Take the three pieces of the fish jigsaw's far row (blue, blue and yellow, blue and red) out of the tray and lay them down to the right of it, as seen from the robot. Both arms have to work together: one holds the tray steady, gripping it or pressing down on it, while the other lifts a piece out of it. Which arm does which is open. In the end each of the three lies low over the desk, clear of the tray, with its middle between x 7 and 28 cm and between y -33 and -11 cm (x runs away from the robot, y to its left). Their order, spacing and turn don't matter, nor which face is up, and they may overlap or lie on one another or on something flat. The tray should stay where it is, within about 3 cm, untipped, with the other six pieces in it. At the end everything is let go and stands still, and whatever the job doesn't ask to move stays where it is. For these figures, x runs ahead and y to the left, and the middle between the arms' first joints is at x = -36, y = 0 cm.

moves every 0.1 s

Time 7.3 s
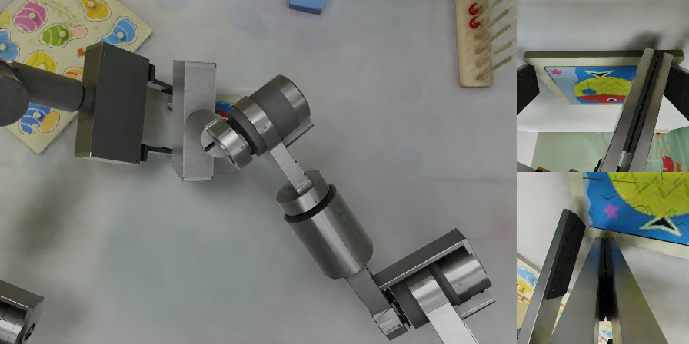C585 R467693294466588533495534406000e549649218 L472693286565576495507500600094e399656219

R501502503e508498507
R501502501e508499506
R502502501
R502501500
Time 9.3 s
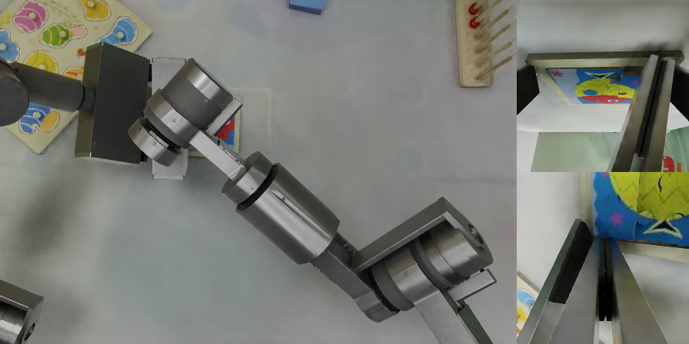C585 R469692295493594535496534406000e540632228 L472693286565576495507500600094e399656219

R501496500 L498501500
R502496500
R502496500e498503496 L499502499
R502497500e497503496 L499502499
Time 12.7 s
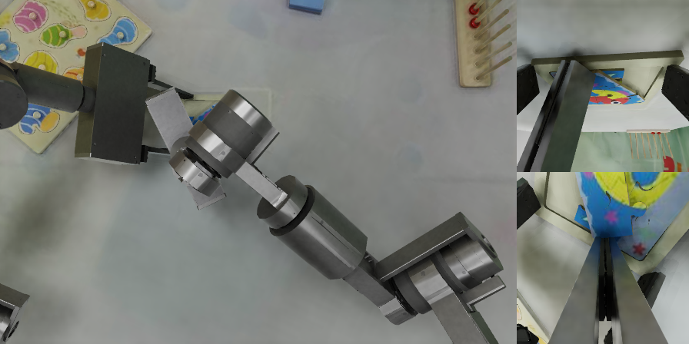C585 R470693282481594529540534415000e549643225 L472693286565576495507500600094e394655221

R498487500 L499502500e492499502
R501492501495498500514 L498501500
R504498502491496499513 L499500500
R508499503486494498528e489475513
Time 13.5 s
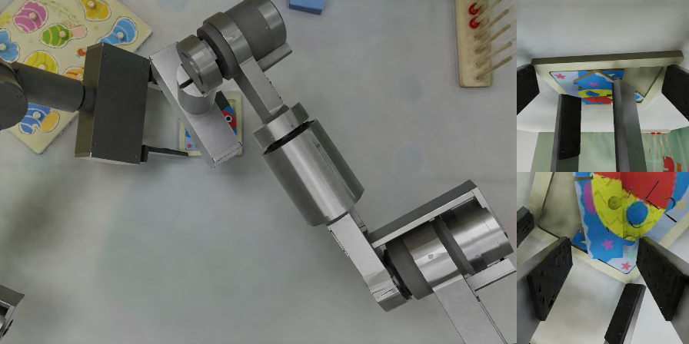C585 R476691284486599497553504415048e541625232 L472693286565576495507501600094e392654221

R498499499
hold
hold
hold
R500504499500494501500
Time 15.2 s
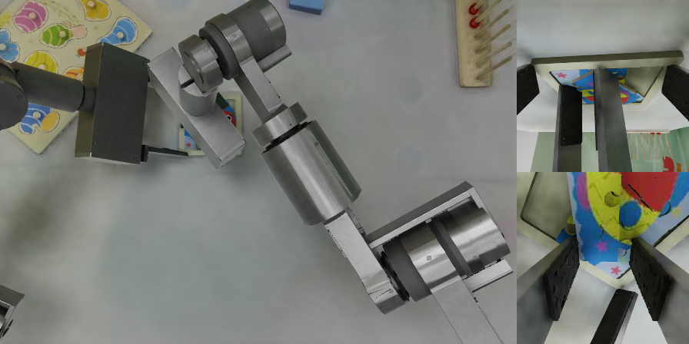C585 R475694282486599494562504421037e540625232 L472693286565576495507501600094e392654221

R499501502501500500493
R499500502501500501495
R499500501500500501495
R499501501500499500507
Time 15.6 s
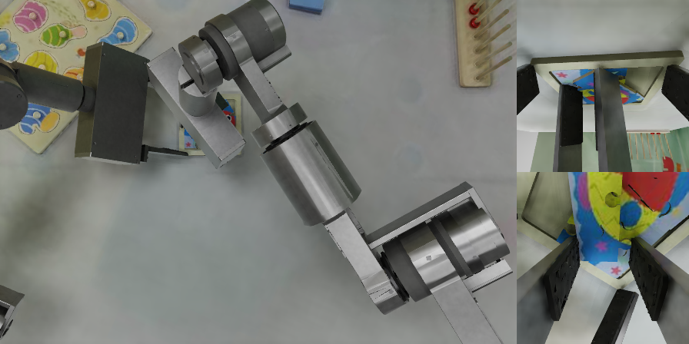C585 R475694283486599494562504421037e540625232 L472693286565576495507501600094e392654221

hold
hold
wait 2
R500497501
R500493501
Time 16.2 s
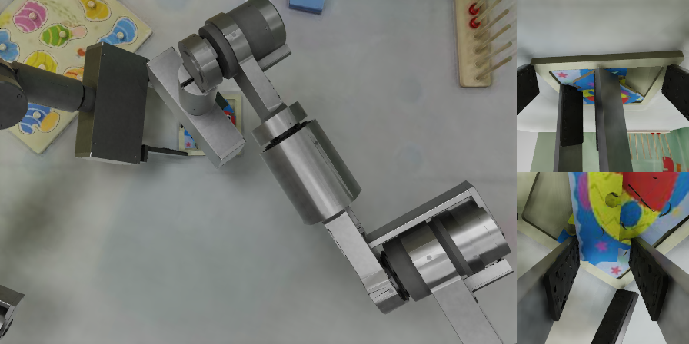C585 R475694283486599494562504422037e541625232 L472693286565576495507501600094e392654221

R505491499
R510489498
R522491496
R532492493
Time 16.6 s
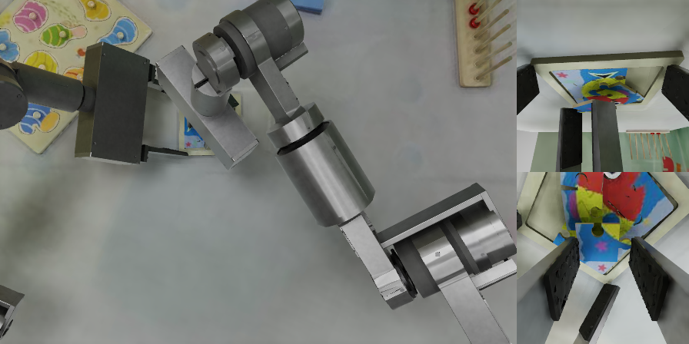C585 R481689282486599495563505422037e546630232 L472693286565576495507501600094e392654221

R543495490
R549497489
R553501487e534534489
R555503487e533533487
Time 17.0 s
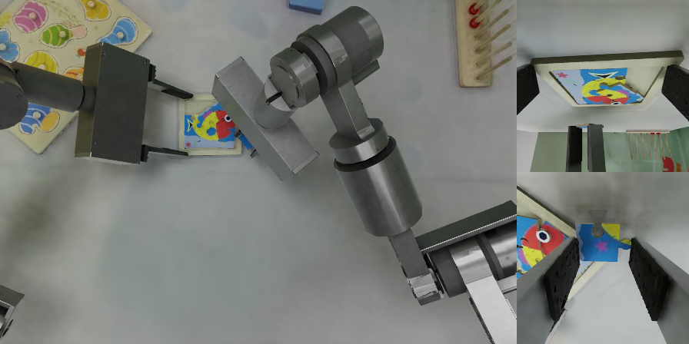C585 R502688277486599495563505422037e560643230 L472693286565576495507501600094e392654221

R554505487
R552506488
R545509490
R539510491
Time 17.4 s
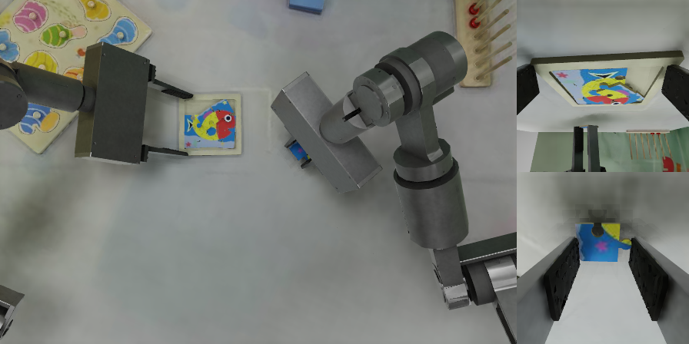C585 R522691273486599495562505422037e573652226 L472693286565576495507501600094e392654221

R527510494
R517511496
R507508498e502507492
R502505499e498504495
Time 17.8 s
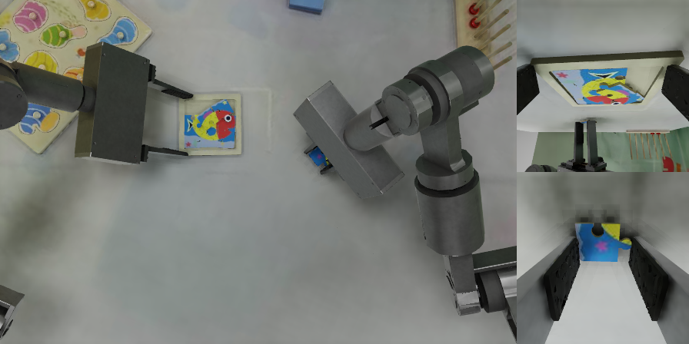C585 R530694272487599495562504422037e578656223 L472693286565576495507501600094e392654221

R501503500
R500503500
R500502501500500500514
R499501500500500500510
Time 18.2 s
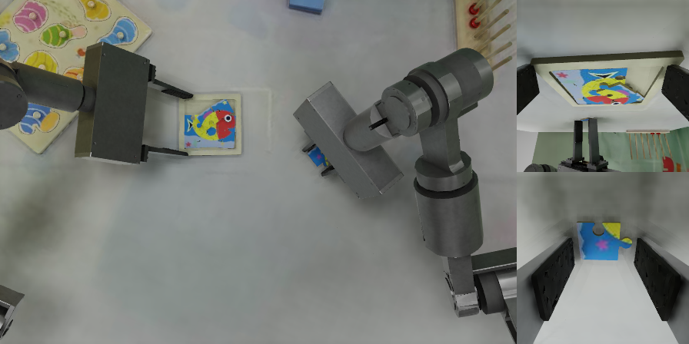C585 R529695272487599495562504421046e578657222 L472693286565576495507501600094e392654221

hold
hold
hold
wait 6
R496493502
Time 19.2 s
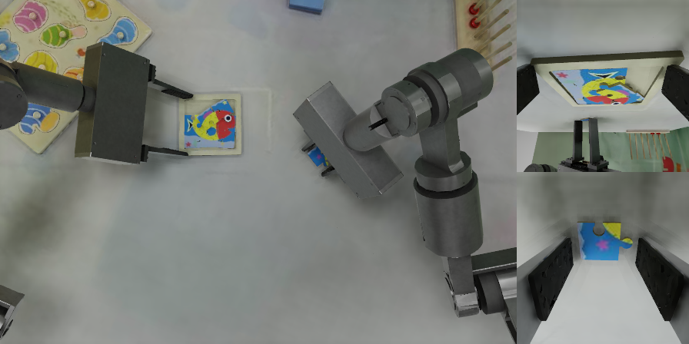C585 R529695272486599495562505422047e577656223 L472693286565576495507501600094e392654221

R491486504
R476483510
R463484514
R451488518500500500495
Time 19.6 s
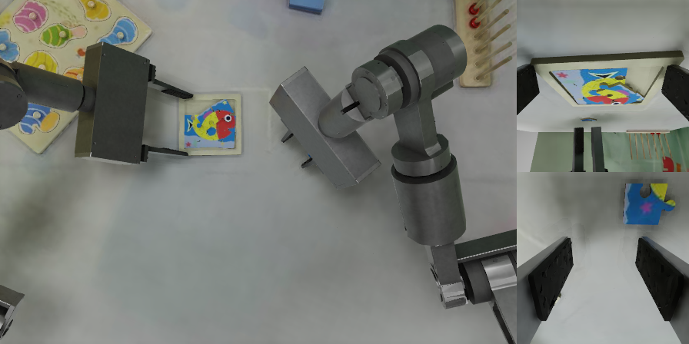C585 R517689276486599494562504421046e568649227 L472693286565576495507501600094e392654221

R445492521500500500495
R442496521
R442500521
R448503519
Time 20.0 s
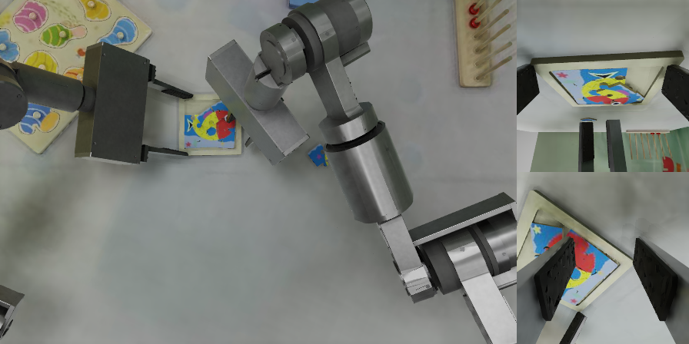C585 R494689284486599494562504421043e552635232 L472693286565576495507501600094e392654221

R454503517
R468504512
R477505508
R489504504
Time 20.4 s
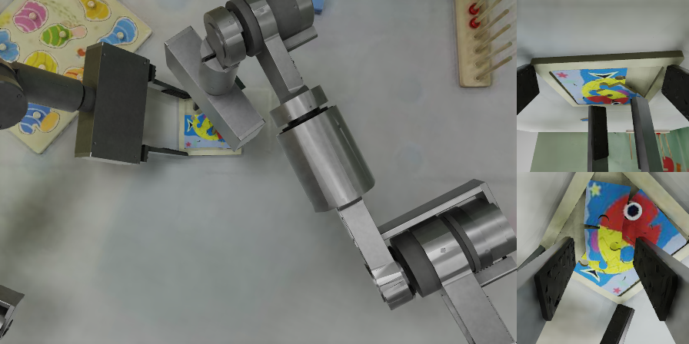C585 R482691289486599495562504421043e541622233 L472693286565576495507501600094e392654221

R496501500
hold
hold
hold
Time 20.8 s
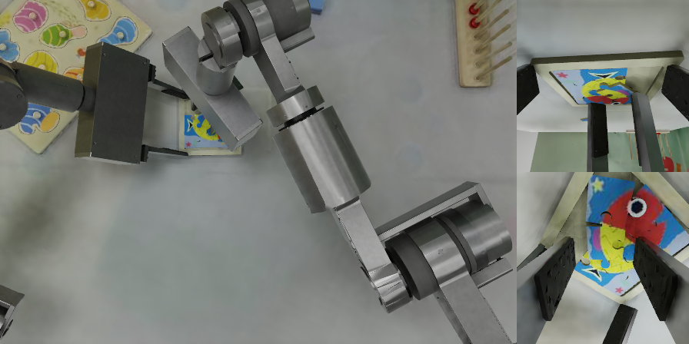C585 R481691289486599495562504421043e540622233 L472693286565576495507501600094e392654221

hold
R500503500
R500508500
R500507500
R500504500
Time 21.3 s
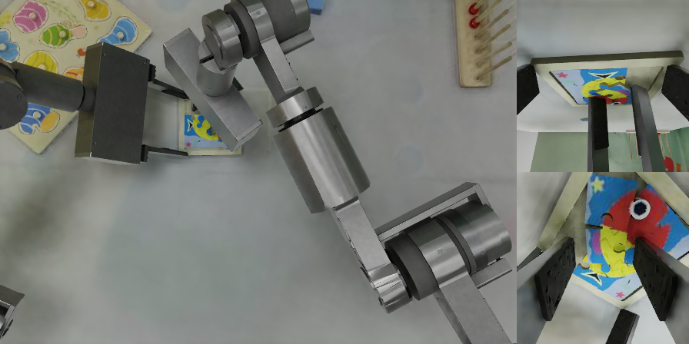C585 R481693289486599495562504421043e540622232 L472693286565576495507501600094e392654221

R500503500
R500504500
R500503500500500500495
R500501500500500500495
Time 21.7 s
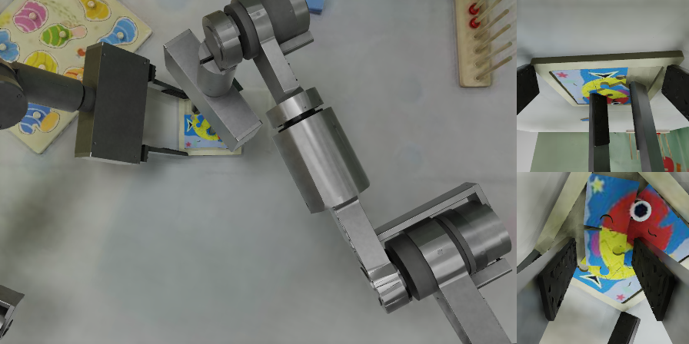C585 R481694289486599495562504421040e540622232 L472693286565576495507501600094e392654221

R500501500500500500493
R500500500500500500493
R500500500500500500493
R500500501500500500493
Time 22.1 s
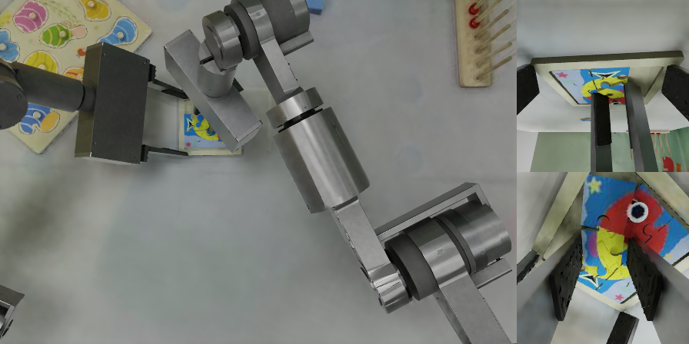C585 R481694289486599494562504421032e540622232 L472693286565576495507501600094e392654221

R500500501500500500493
R500501501500500500493
R499501501501500500493
R499500501501500500493
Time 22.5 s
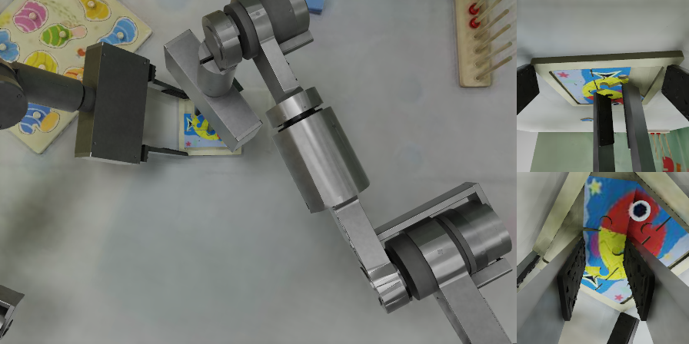C585 R481694289486599495562504421027e540622233 L472693286565576495507501600094e392654221

R500500500500500500495
R500500500500500500495
R500501500500500500507
hold
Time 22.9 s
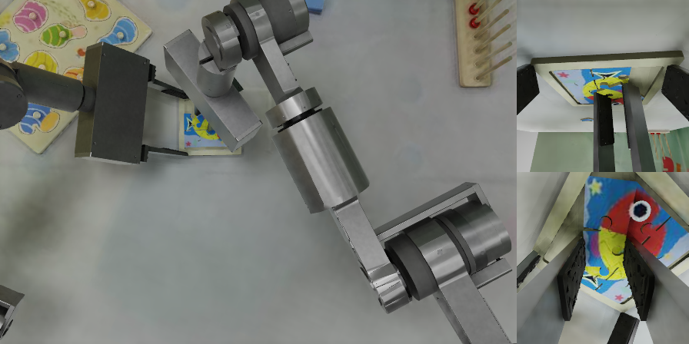C585 R481694289486599495562504421027e540622232 L472693286565576495507501600094e392654221

hold
hold
R499497501
R499493500
R506490500
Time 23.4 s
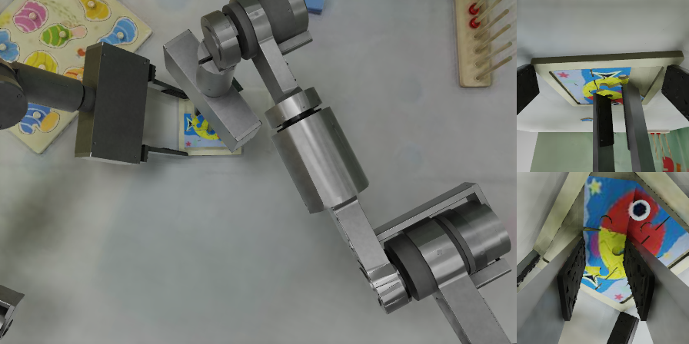C585 R481693289487599495562504422027e540622232 L472693286565576495507501600094e392654221

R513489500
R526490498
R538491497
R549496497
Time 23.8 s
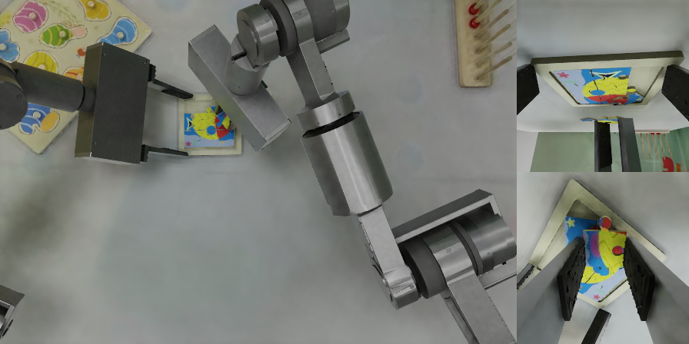C585 R493688288486599495562505422027e547630232 L472693286565576495507501600094e392654221

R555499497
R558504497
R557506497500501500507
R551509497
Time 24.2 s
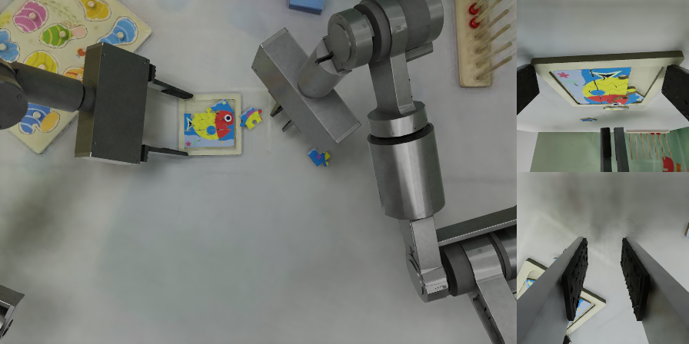C585 R516689288487599495562505422024e560641231 L472693286565576495507501600094e392654221

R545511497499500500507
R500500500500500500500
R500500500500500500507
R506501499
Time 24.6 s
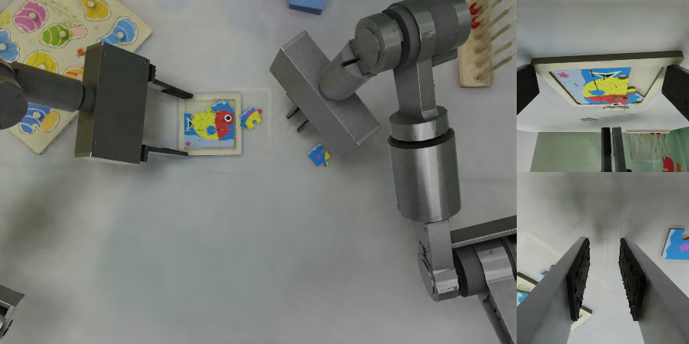C585 R522690288486599495562505422021e565644230 L472693286565576495507501600094e392654221

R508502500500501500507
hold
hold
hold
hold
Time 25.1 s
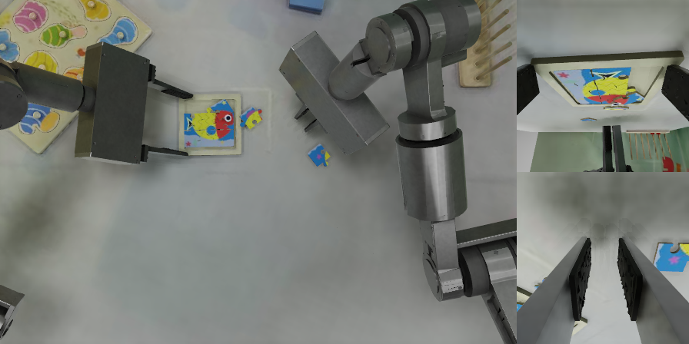C585 R524691288486599495562505421019e566645230 L472693286565576495507501600094e392654221

R489498502501500498524
R478496505502500497524
R463498508503499496500
R454502509504499494500
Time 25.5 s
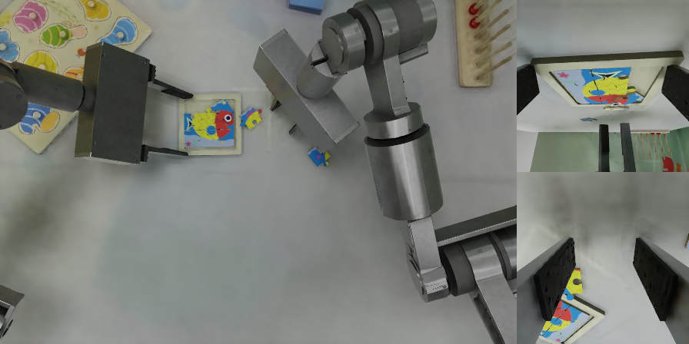C585 R512691290491600498562504422043e559641231 L472693286565576495507501600094e392654221

R460505507504499494495
R471508506503500496495
R485505503
R495501501
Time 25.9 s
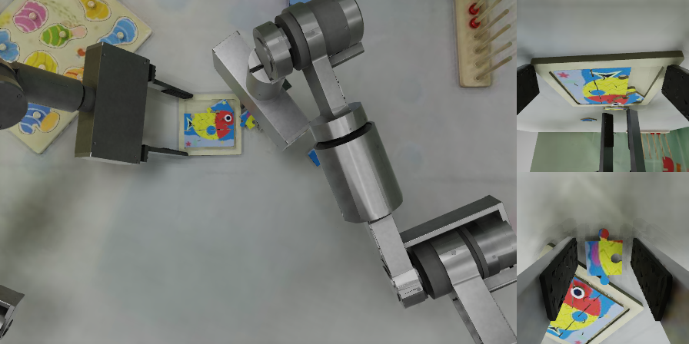C585 R502693291496600501563504422039e550635231 L472693286565576495507501600094e392654221

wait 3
R500504500500499500500
R500508500499498499500
R500507500
R500505499
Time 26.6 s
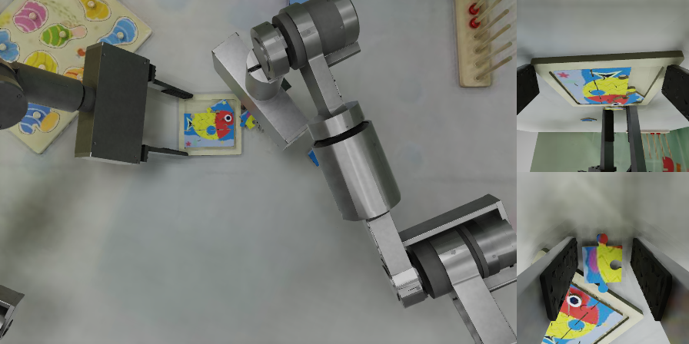C585 R502695291497600500563502423039e550635231 L472693286565576495507501600094e392654221

R500504500
R500504500
R500502500500500500495
R500501500500500500495
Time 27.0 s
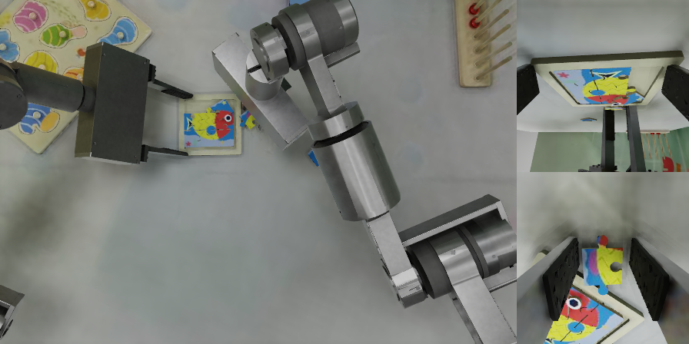C585 R503696291497600501563502423037e550635231 L472693286565576495507501600094e392654221

R499501500500500500494
R499500501500500500494
R500500501501500500494
R499501501501500501494
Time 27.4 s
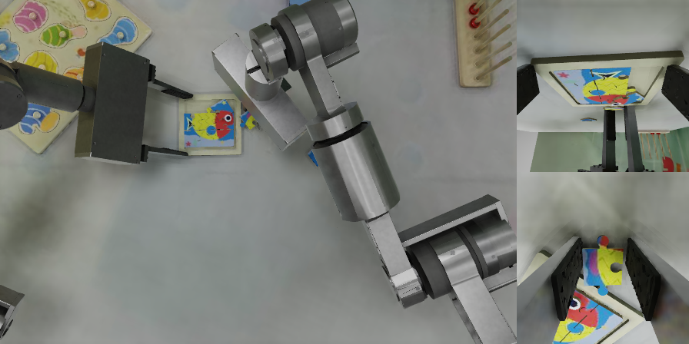C585 R503696291498600501563502423031e550635231 L472693286565576495507501600094e392654221

R499501501500500501494
R499501501500500500494
R499502497499499500494
R500499499500499500495
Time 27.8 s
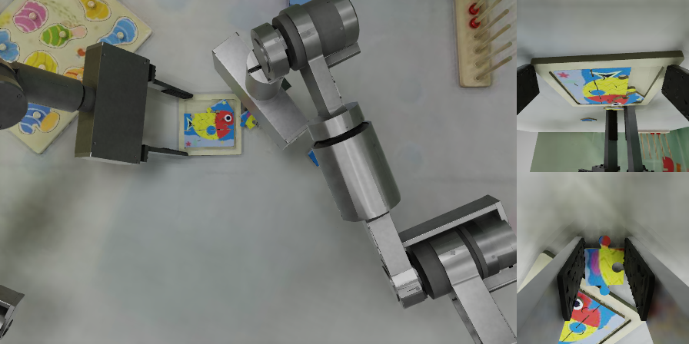C585 R502696292497600501563503423027e550635231 L472693286565576495507501600094e392654221

R500500499500500500495
R500500499500500500507
hold
hold
